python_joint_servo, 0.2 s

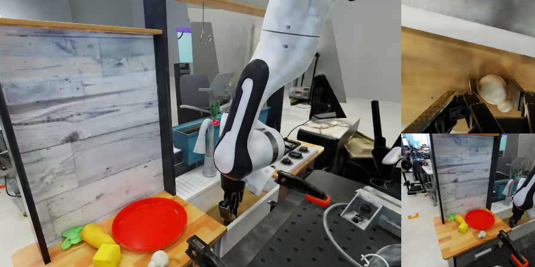R joints -22 70 2 -101 -14 170 -23, 530 -170 -77, 0 0 -100, -27 96 0, 43. Camera 167 304 416, 68 -65 -34, -69 -73 0
arm.servo_j([-0.389, 1.215, 0.036, -1.760, -0.252, 2.961, -0.396])
arm.gripper.move(0.043)

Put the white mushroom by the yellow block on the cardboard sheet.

arm.servo_j([-0.391, 1.167, 0.038, -1.805, -0.254, 2.957, -0.396])
